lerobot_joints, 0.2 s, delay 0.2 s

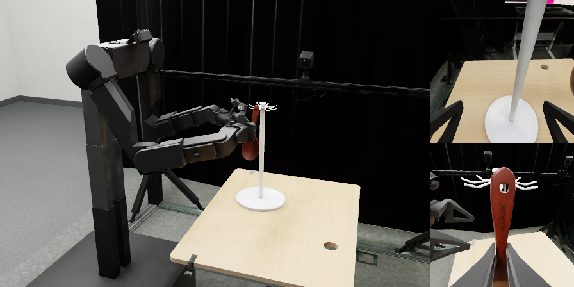R joints -35 0 20 -68 -26 58 24, 498 98 349, 22 97 -10, 97 -22 2, 14. L joints -2 -6 1 114 6 0 -42, 443 221 293, 94 -3 -35, -3 -100 0, 99. Camera 880 -1410 849, -31 89 -34, 94 33 0
{"right_j1.pos": -34.7, "right_j2.pos": -0.4, "right_j3.pos": 19.5, "right_j4.pos": -67.9, "right_j5.pos": -26.2, "right_j6.pos": 57.7, "right_j7.pos": 24.3, "right_grip.pos": 14, "left_j1.pos": -1.9, "left_j2.pos": -6.1, "left_j3.pos": 0.6, "left_j4.pos": 113.5, "left_j5.pos": 6.3, "left_j6.pos": 0.4, "left_j7.pos": -41.8, "left_grip.pos": 99}

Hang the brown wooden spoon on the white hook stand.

{"right_j1.pos": -34.8, "right_j2.pos": -1.7, "right_j3.pos": 20.3, "right_j4.pos": -64.5, "right_j5.pos": -20.9, "right_j6.pos": 57.9, "right_j7.pos": 14.9, "right_grip.pos": 0, "left_j1.pos": -1.9, "left_j2.pos": -6.1, "left_j3.pos": 0.6, "left_j4.pos": 113.5, "left_j5.pos": 6.3, "left_j6.pos": 0.4, "left_j7.pos": -41.8, "left_grip.pos": 99}
